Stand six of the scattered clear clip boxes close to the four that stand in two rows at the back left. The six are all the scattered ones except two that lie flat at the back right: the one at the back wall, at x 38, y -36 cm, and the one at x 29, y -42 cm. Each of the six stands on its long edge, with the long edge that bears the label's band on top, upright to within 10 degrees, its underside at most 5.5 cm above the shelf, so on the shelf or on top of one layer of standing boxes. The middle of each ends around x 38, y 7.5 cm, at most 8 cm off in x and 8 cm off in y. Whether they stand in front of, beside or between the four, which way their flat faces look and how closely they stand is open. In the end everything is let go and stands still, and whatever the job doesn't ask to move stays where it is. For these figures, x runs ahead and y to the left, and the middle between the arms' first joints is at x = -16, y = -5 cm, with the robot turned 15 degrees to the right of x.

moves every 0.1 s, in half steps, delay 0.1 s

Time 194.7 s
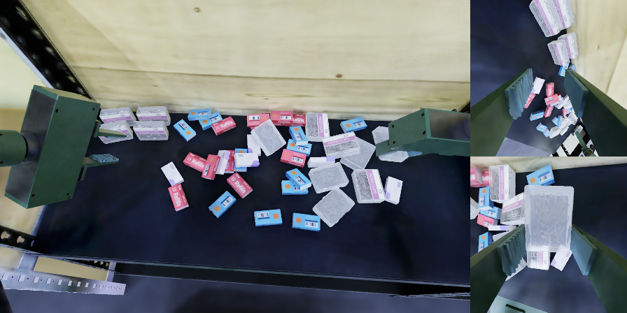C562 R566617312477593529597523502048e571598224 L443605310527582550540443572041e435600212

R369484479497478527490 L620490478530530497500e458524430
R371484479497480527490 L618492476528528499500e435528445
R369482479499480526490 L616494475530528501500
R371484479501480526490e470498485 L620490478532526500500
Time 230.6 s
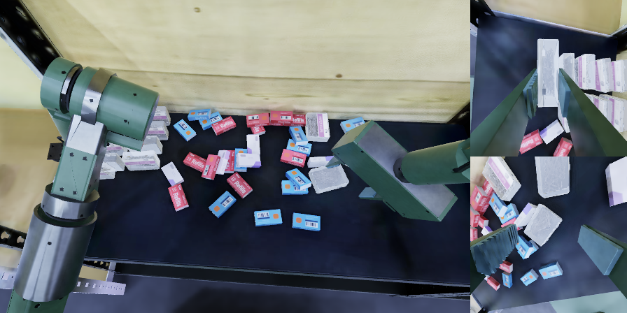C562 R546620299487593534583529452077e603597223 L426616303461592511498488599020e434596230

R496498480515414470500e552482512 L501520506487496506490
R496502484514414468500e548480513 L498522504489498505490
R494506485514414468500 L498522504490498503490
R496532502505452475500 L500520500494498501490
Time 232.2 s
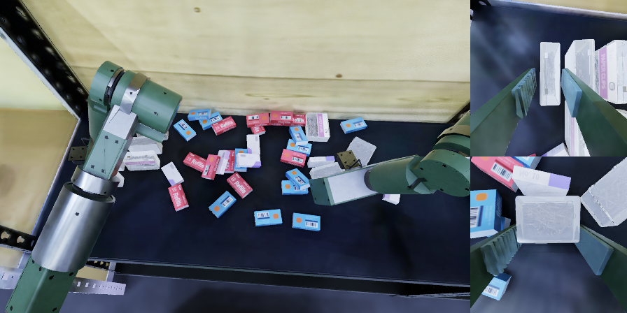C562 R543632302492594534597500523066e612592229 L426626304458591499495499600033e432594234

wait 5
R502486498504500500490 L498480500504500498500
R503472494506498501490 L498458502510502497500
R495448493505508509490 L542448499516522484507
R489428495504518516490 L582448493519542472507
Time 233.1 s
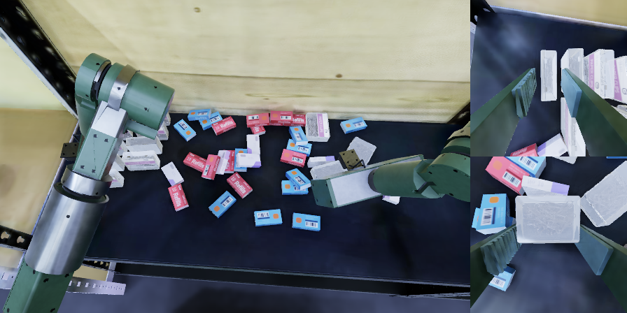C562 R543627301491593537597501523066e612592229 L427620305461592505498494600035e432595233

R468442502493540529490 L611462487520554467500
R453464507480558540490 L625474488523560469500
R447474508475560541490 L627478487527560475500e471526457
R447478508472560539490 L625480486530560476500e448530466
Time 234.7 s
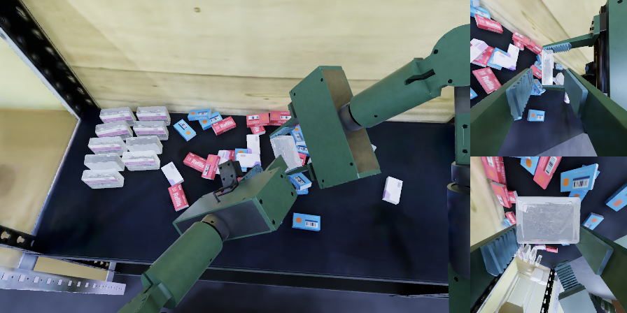C562 R515607306456588515524528407066e566593232 L509600296550548572571430498040e414607206

hold
L509510511
L519518524
L526526537e531496492
L531532545502502500500e537494492
L528526537
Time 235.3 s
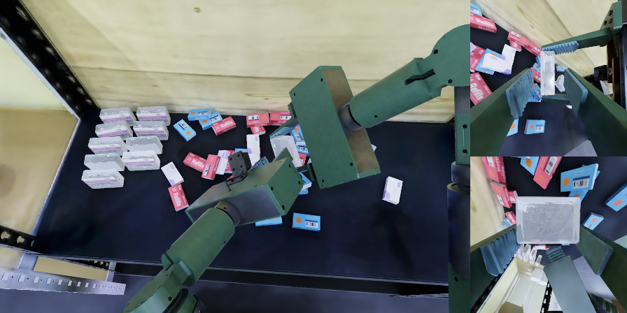C562 R515607306456588515524528407066e566593232 L514605304550548572571430497040e417607207

L524518530
L512510517502500500460
L504502504502500500460
L500500500500500500476
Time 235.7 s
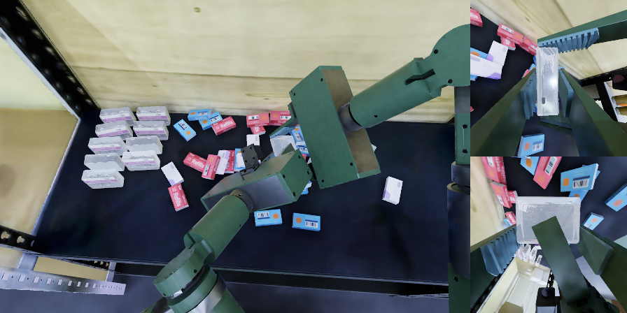C562 R515607306456588515524528407066e566593232 L517608308550547573571430497022e420606208

L500500502500500500480
L500500500500500500480
L500500500500500500480
R500498500500500500514
R500498500500500500514
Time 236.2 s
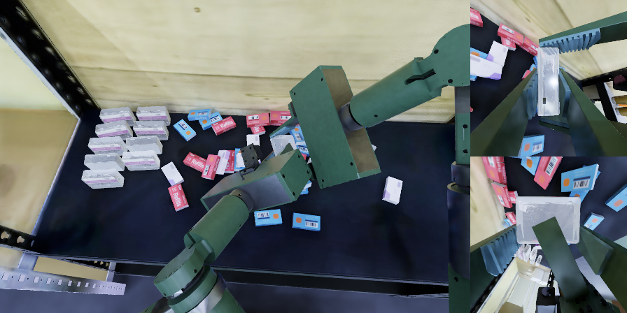C562 R515607306456588515524528407068e566593232 L517608308550547573571430497020e419606208

R509484495500498500509 L485486494
R521468492502498498500 L472474485
R557480473515486486500 L438476485480486498490e517500474
R590498455527472475500 L410484486462474498490e540494479
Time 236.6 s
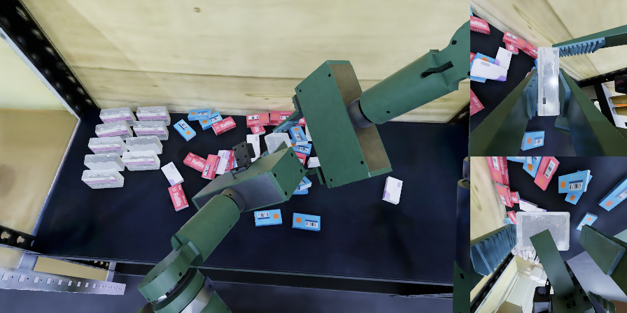C562 R520602303458589518530532410080e571594231 L510605305547552571572430504020e421606207

R602520444531468468500 L400494491453462497490
R600534444530466466500 L397508496448454502490
R576530457521474473500e596518459 L397506498450448502490e557476544
R551520472512484483500e572508476 L399504499456446503490e540476564
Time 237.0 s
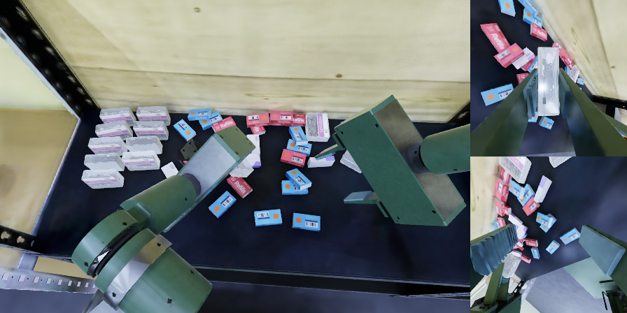C562 R540608292474592528557538427080e588599224 L487606304525577559562441551020e433602207

R527508489505492491500 L396504502463444510490
R508502497 L395506500465442512490
L397506500469440514490e518474568
L396506502474438517490e495480577
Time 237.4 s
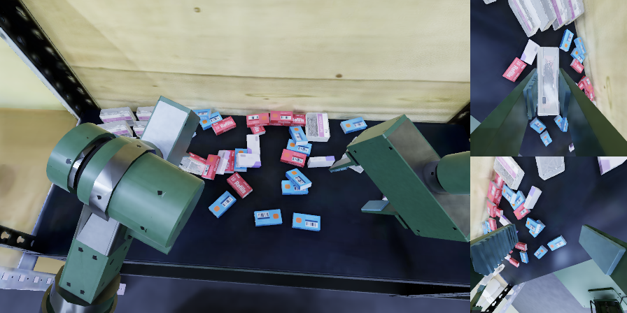C562 R543608291476593530561538430080e595600221 L467608304499590543539461583020e441597217

L400504501478442521490
L406504503484442522490
Re515496504 L438514501492462517490
Re517496504 L466522502495480511490e476504517
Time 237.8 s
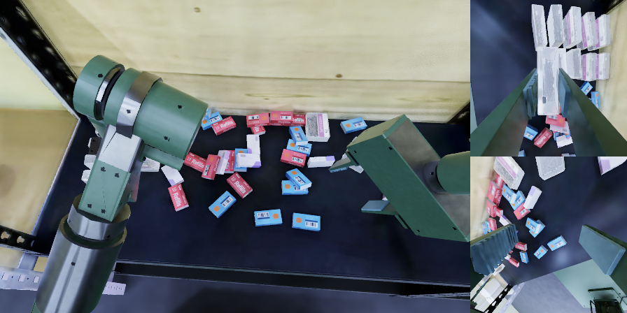C562 R543609290476593529561538430080e595600221 L446610304471593523504477597020e441593228

L484516500498490504490e477506513
L494504501
hold
hold
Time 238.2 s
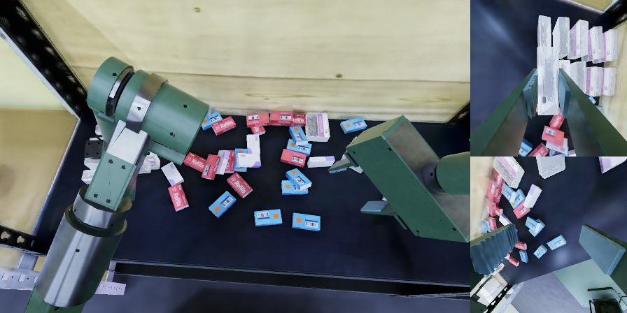C562 R543609290476593529561538431080e596599222 L443612304466592519498479598020e438593231

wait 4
L498514504488498503490
L497530506477496509490
L499546508475494511490
L499556508475494511490
L498546504485498506490e487494526
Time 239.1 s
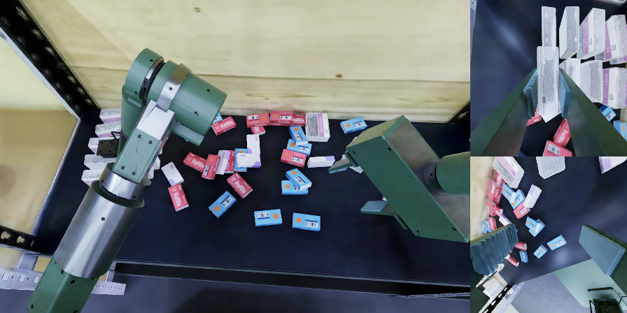C562 R543609290476593529561538431080e596599222 L443620305460591504496494600020e440591235

L500532502494500503490e480504514
L500516500
L500504500
hold
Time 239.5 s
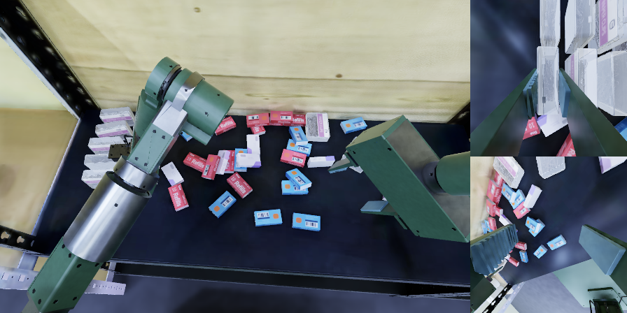C562 R543609290476593529561538431080e596599222 L443626305458591498495500600020e438590238

hold
L500500500500500500514
L500500500500500500513
L500500500500500500507
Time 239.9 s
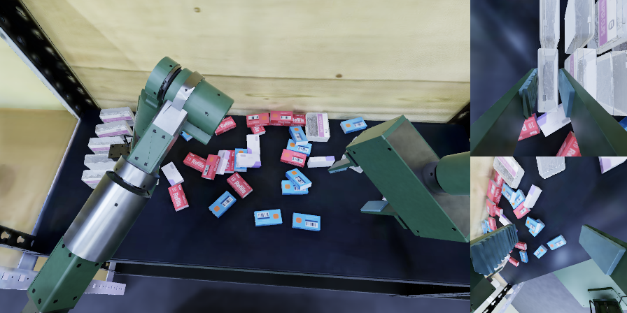C562 R543609290476593529561538431080e596599222 L443626305458591498495500600034e438590238

hold
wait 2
L500482500504500498500
L500464500508500497500
L504440481517508492517
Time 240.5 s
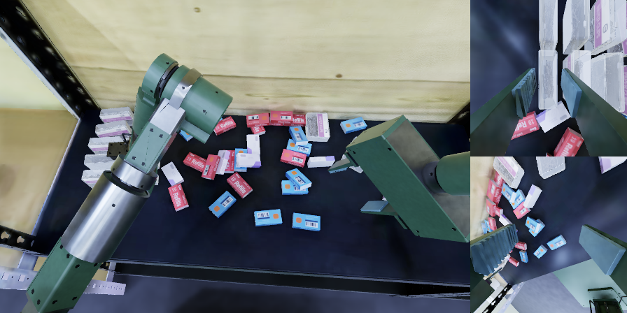C562 R543609290476593529561538431080e596599222 L443624306459591500495497600033e438591237

L508418463525516487517
L513430436529524487505
L517444418533530488500
L514464432525524491500
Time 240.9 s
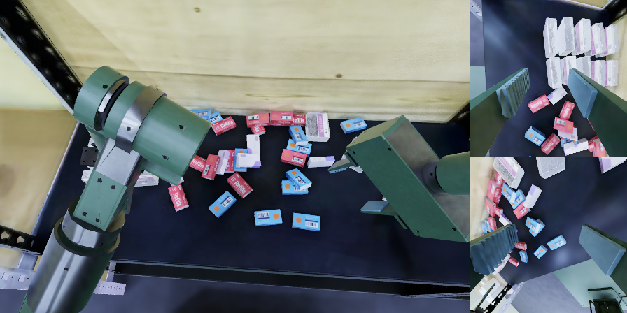C562 R543609290476593529561538431080e596599222 L446606294471591528511474596050e434596228

L507480455514514496500
L504488479508506499500
L500498496
L500502500
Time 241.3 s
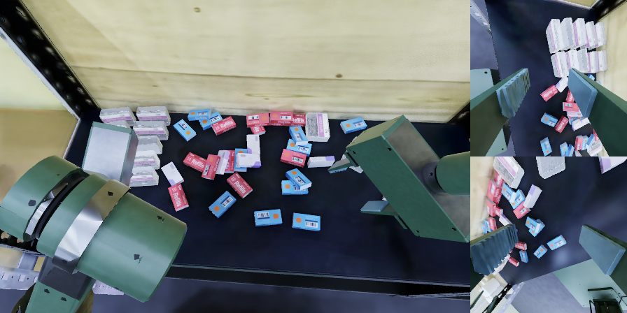C562 R543609290476593529561538431080e596599222 L447603288474590536517467593050e431600221

hold
hold
hold
hold
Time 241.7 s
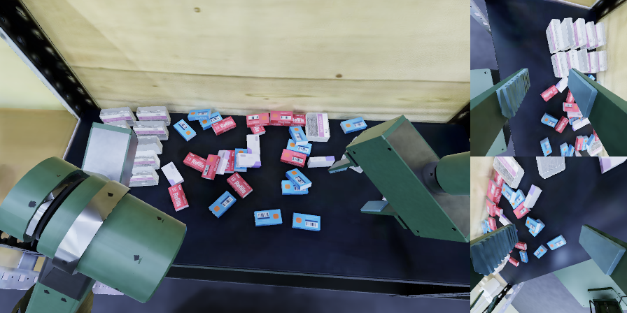C562 R543609290476593529561538431080e596599222 L447604288474590536517467593050e431600220

hold
hold
hold
hold
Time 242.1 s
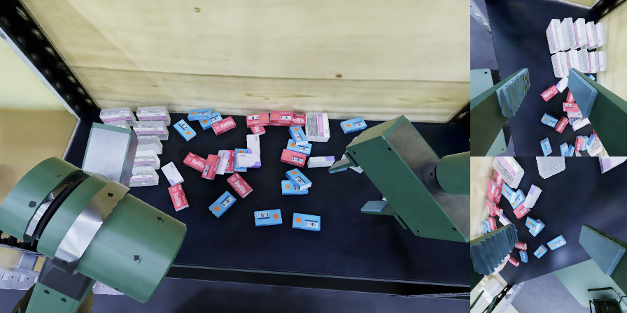C562 R543609290476593529561538431080e596599222 L447604288474590536517467593050e431600220

hold
hold
hold
hold
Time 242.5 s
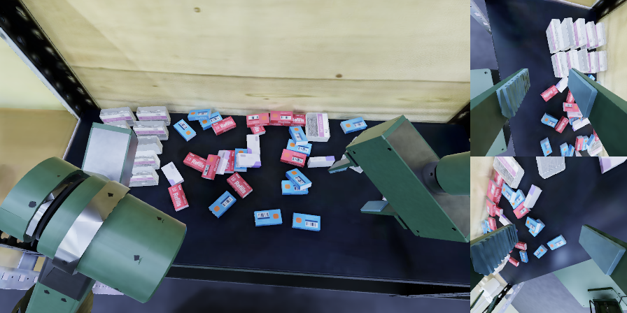C562 R543609290476593529561538431080e596599222 L447604288474590536517467593050e431600220

done
